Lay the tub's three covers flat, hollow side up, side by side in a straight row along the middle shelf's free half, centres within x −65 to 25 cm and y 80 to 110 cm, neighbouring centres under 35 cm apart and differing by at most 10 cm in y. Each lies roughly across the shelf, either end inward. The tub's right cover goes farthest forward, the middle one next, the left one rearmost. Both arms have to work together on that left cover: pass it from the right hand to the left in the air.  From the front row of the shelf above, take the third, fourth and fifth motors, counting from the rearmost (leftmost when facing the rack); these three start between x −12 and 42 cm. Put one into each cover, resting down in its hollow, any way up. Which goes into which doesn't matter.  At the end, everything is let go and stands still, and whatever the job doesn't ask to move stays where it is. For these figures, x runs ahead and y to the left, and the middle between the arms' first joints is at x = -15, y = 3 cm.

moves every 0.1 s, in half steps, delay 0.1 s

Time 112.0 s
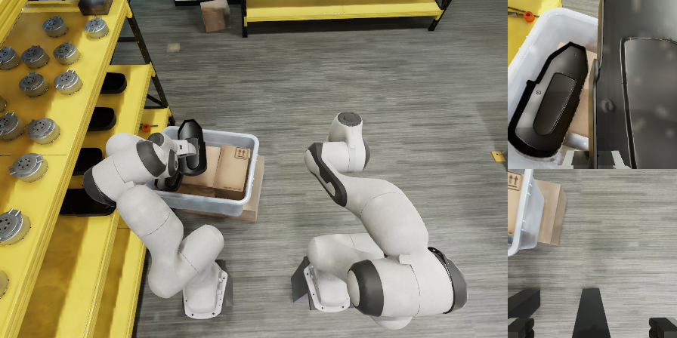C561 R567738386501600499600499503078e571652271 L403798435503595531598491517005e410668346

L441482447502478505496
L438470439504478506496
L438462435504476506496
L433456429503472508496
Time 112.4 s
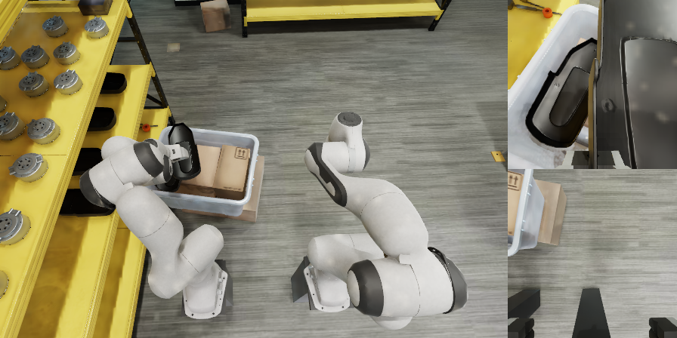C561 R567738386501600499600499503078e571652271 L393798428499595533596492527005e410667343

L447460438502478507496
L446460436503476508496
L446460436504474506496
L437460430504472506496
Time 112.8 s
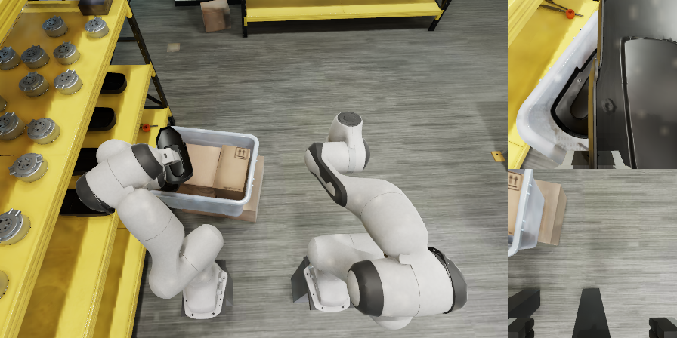C561 R567738386501600499600499503078e571652271 L384795420493594533592494538005e410664339

L448464441504478506496
L448462436504476506496
L447462432504474506496
L441462425504472506496
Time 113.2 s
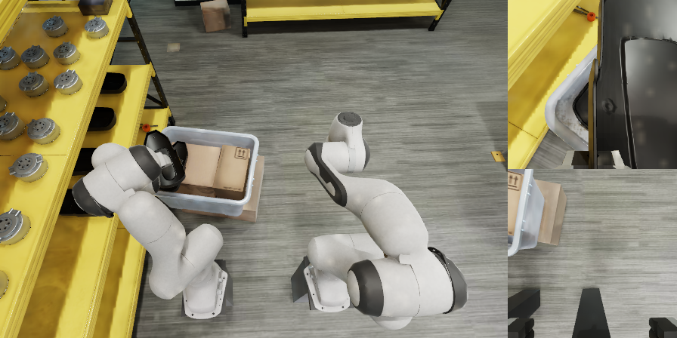C561 R567738386501600499600499503078e571652271 L376793411487594533587495548005e411661336

L453464439504476506496
L453464434504476506496
L452464432506474507496
L446464423506470507496
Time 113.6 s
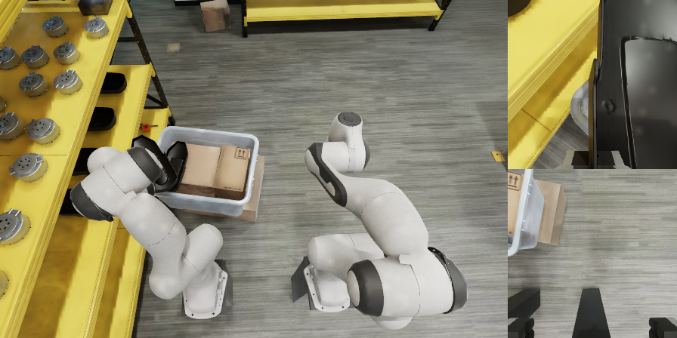C561 R567738386501600499600499503078e571652271 L367791402482593532581496558005e412659333

L458468436505476504496
L461468435505476504496
L460468433507474505496
L451466423506470507496
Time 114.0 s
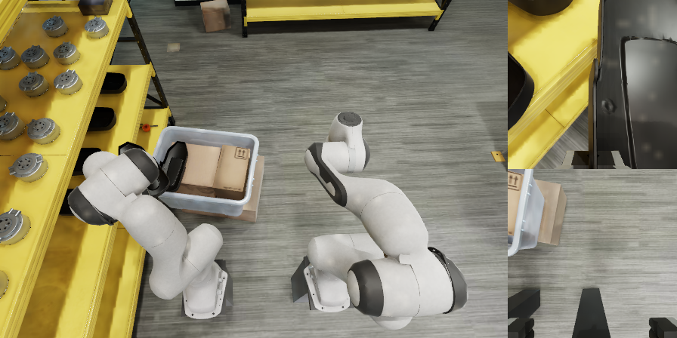C561 R567738386501600499600499503078e571652271 L360790393476592530574497567005e412658330

L462468433504474506496
L464470432504474506496
L466470433506474507496
L462470427506470507496
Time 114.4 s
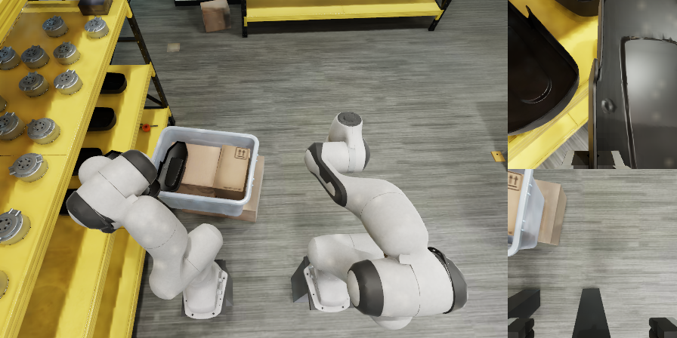C561 R567738386501600499600499503078e571652271 L352789382470591528564498577005e412657328

L471472441506476507496
L473472438506476507496
L472472433506474507496
L470472424508470507496
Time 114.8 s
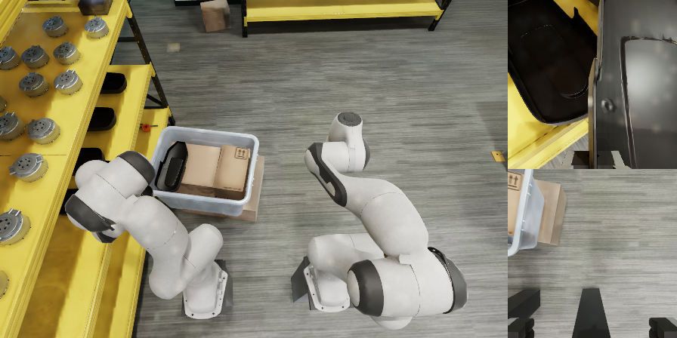C561 R567738386501600499600499503078e571652271 L346789372465590524554498584005e411657327

L477474439507476505496
L480476436507474505496
L478476431507472505496
L472478418508468507496
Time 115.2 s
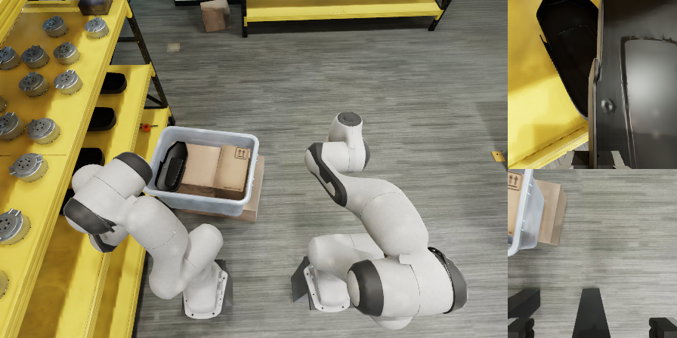C561 R567738386501600499600499503078e571652271 L341789361460589520542498591005e410657326

L479478434509474506496
L478482429509474506496
L478484425509470506496
L474486413508468507496
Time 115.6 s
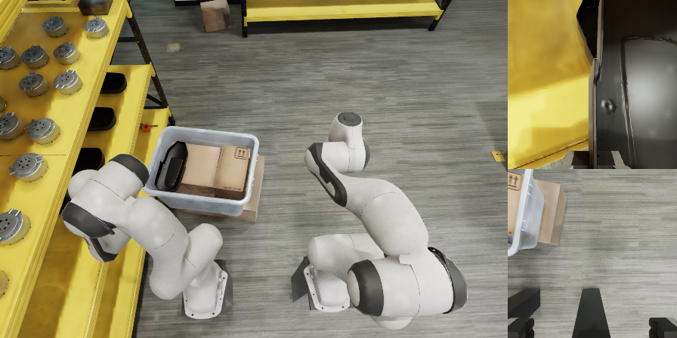C561 R567738386501600499600499503078e571652271 L337788350456588516530497595005e409657324

L480488430506474507496
L481492428506474507496
L478496425506472507496
L475500415508468507496
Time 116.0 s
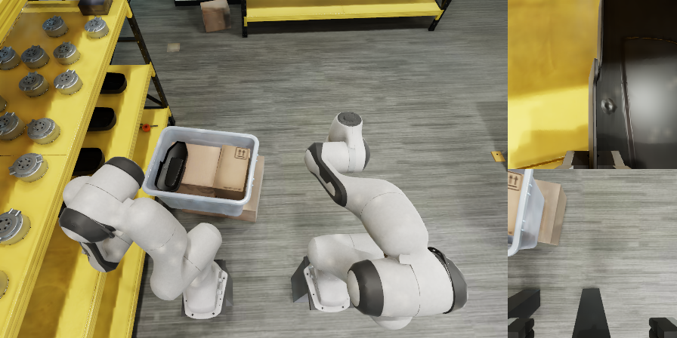C561 R567738386501600499600499503078e571652271 L334788339452587511517496599005e407657321

L478502431506474507496
L464514439504476506496
L448524445505478504496
L431532445505478504496
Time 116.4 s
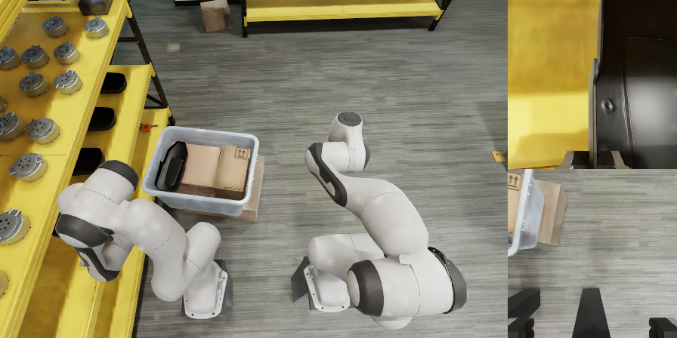C561 R567738386501600499600499503078e571652271 L331789328450586506504495600005e404658319

L436526462504484506496
L426536482503492503496
L425542500
L423546510
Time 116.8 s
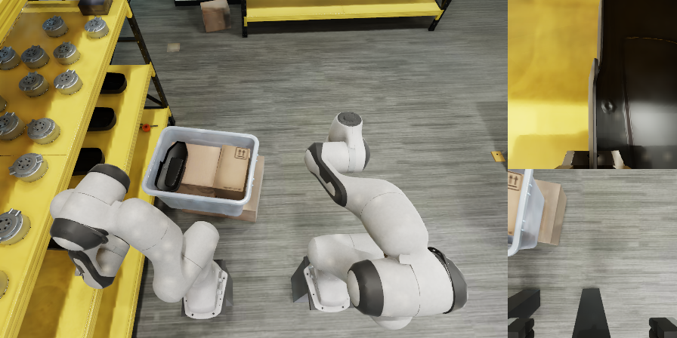C561 R567738386501600499600499503078e571652271 L323793321449586503497495600005e398663319

L425544509
L443534508
L457532507
L467530507
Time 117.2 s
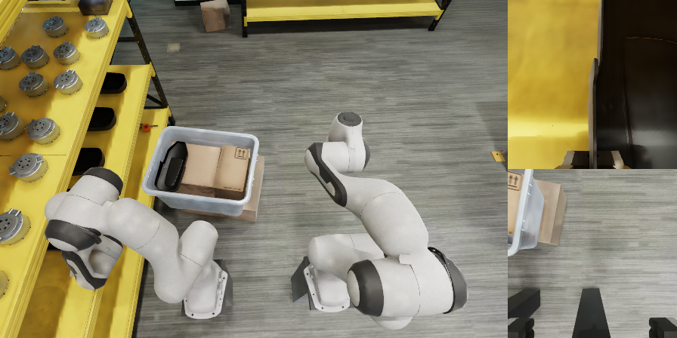C561 R567738386501600499600499503078e571652271 L316798322449586502497495600005e391668320

L473530509504500500496
L476526508
L476524508
L476522506
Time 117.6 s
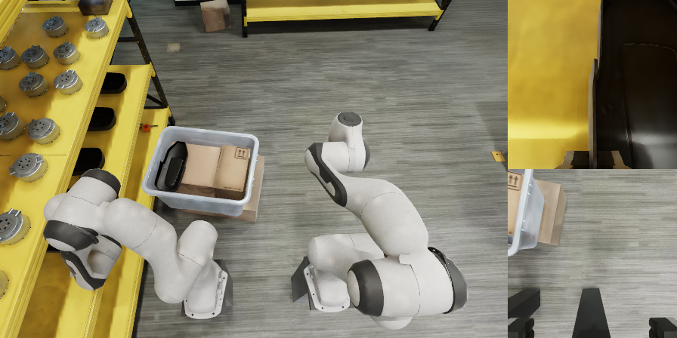C561 R567738386501600499600499503078e571652271 L315802322450586502496495600005e388671321

L476522506
L478522506
L480518507
L482514508505502504496
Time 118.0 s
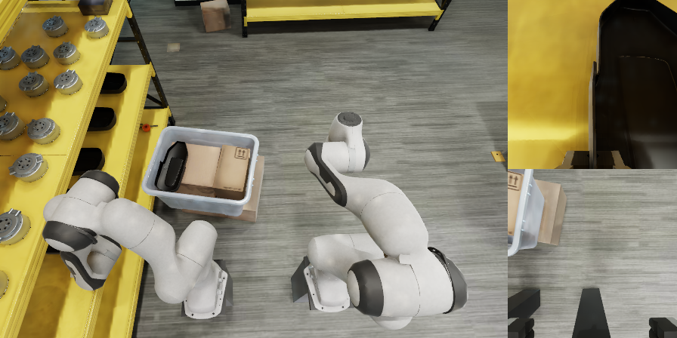C561 R567738386501600499600499503078e571652271 L314805322450587502496495600005e387673321

L483508506505502504496
L484506507
L485506505
L485506505
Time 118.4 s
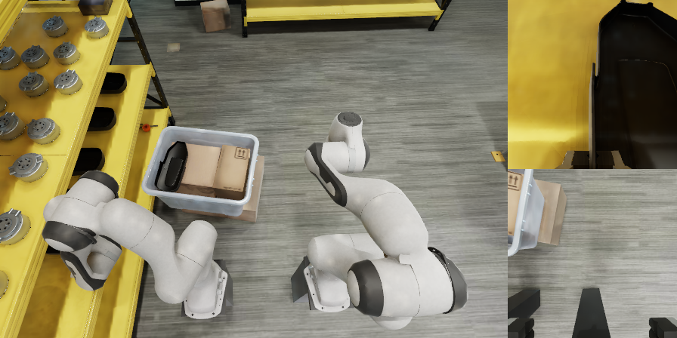C561 R567738386501600499600499503078e571652271 L313805322449586503496495600005e386674321

L488506504
L490504503
L495502502
hold
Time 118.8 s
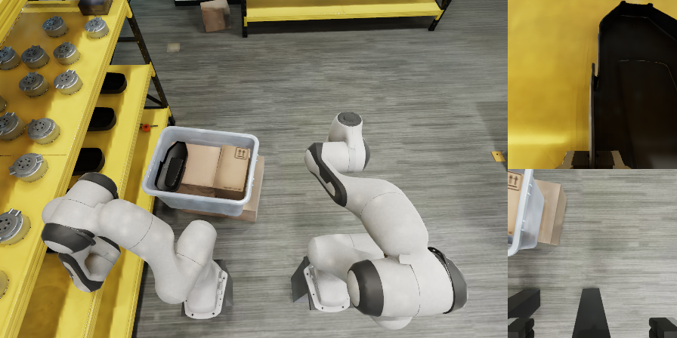C561 R567738386501600499600499503078e571652271 L312806322448586504496493600005e385675321

hold
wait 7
L504500501499500497526
L504500501499500497526
L502500501499500497522
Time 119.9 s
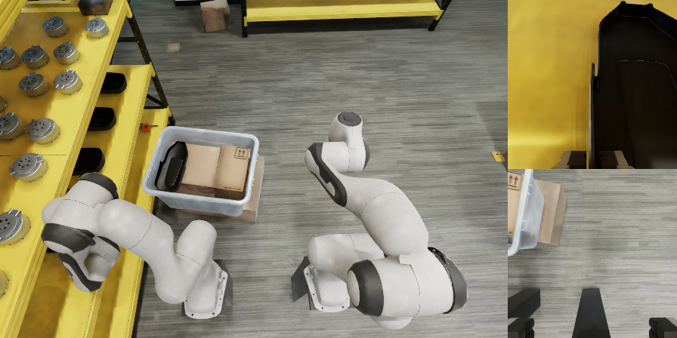C561 R567738386501600499600499503078e571652271 L312806323448586504497493600029e384676321

hold
hold
hold
L500496500
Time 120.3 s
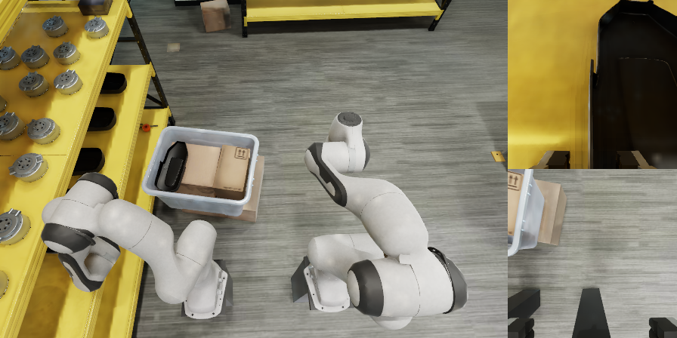C561 R567738386501600499600499503078e571652271 L312806323449586504496493600031e385676321

L500496500
L500496500
L500494500
L498494499
L498494499
L500496500
L500496500
L501496498
L501496498
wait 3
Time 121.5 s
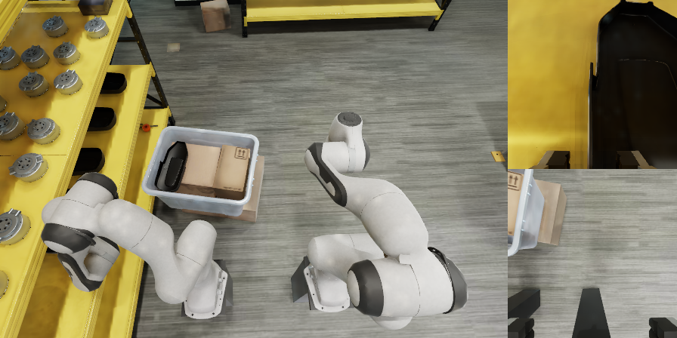C561 R567738386501600499600499503078e571652271 L311806323449586504496493600031e385675321

hold
hold
hold
L504500501
L504500501
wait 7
L513474499
L526450499
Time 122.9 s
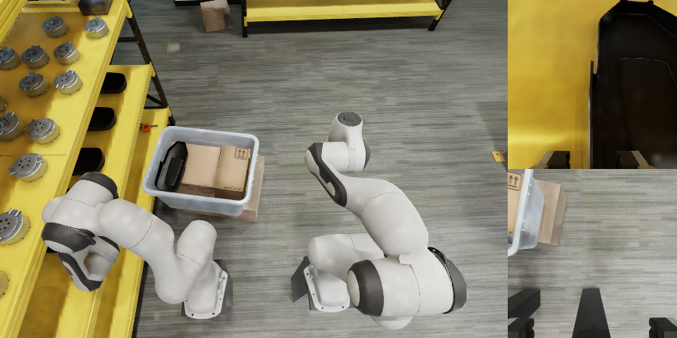C561 R567738386501600499600499503078e571652271 L312806323449586504496493600031e386674321

L554426500
L577410500
L595416499
L603428500
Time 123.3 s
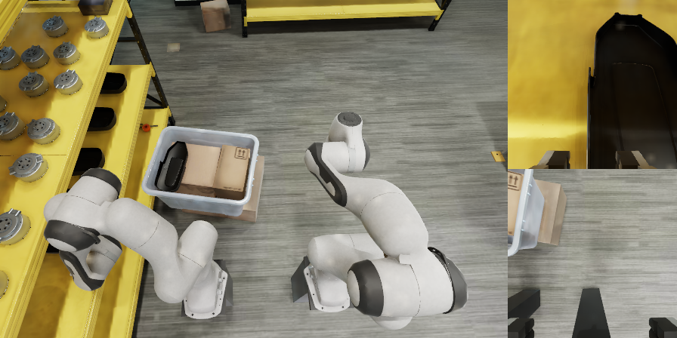C561 R567738386501600499600499503078e571652271 L319796323449586504496493600031e394666320

L604442498
L581460497
L572470513498506499500
L566476528496508499500
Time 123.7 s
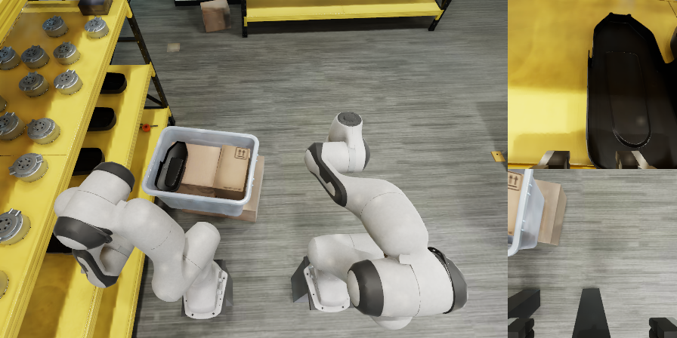C561 R567738386501600499600499503078e571652271 L334789324450587505496492600031e405658319

L567476542497510497500
L549480534496508499500
L532492549497512497500
L517504560496514494500
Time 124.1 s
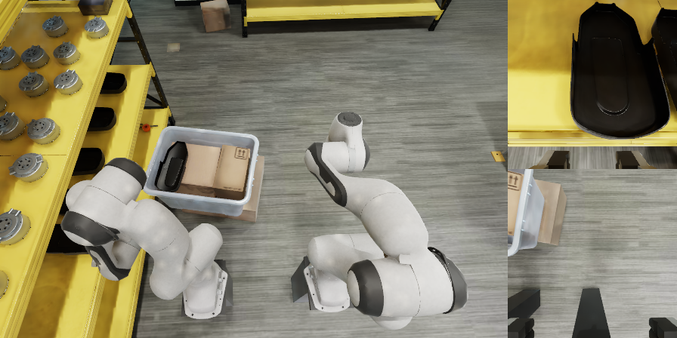C561 R567738386501600499600499503078e571652271 L343787331452588507501493600031e412654320

L509514575495516491500
L500514565496514494500
L494516575496514494500
L488522579496514494500
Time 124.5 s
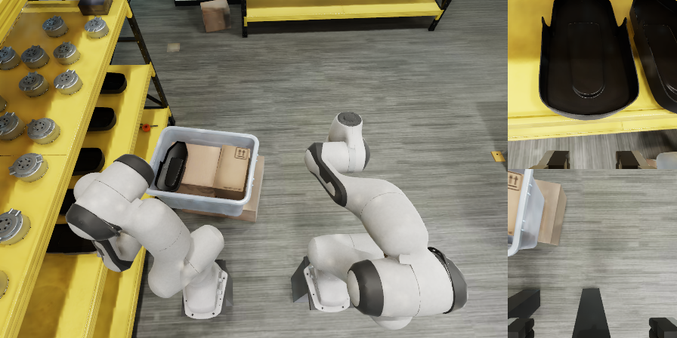C561 R567738386501600499600499503078e571652271 L348789341458590509508494599031e414654323

L488530590495516491500
L485530576496514494500
L486536578493512495500
L487544581493512495500
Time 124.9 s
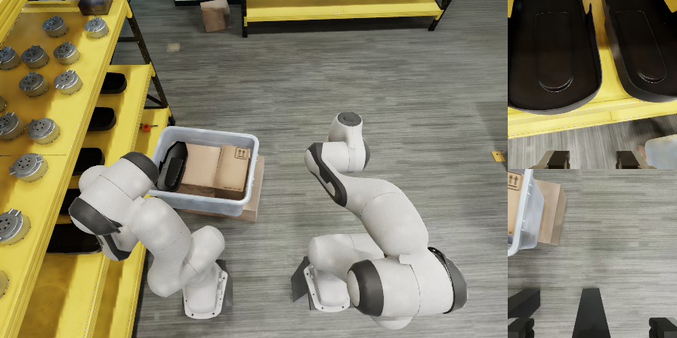C561 R567738386501600499600499503078e571652271 L349790352463592512515493599031e416654326

L489550593494514493500
L487548581493512495500
L487550583496510494500
L492552587496510494500
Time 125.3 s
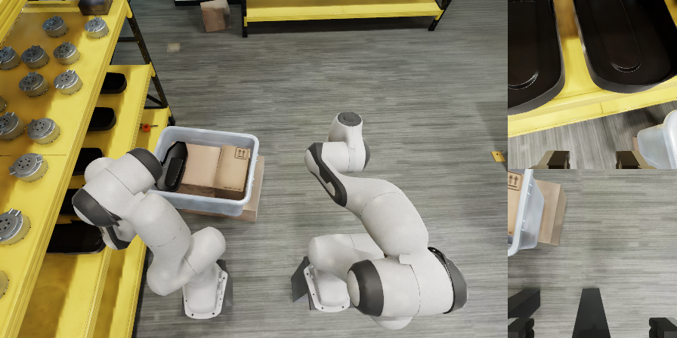C561 R567738386501600499600499503078e571652271 L351794363468594512522495597031e416657331

L497554595497512492500
L494548581496508494500
L497550585498508495500
L499552590498508495500
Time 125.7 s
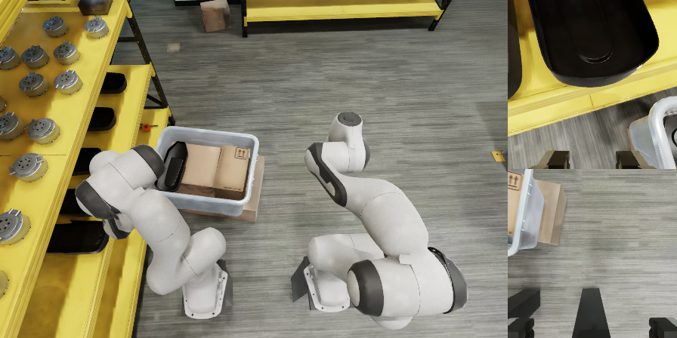C561 R567738386501600499600499503078e571652271 L353797373472595513529496596031e415659336

L504556598498508493500
L501552586498506493500
L504552588498506493500
L505554590498506493500
